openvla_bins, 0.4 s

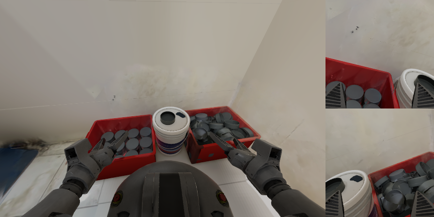R 302 143 500, 0 -29 96, 96 26 8, 119. L -237 140 501, 1 -30 95, 94 -31 -11, 119. Base. Camera 983, -1 -78 -62

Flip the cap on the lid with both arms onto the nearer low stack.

128 128 128 128 128 128 253 128 128 128 128 128 128 253 144 132 128
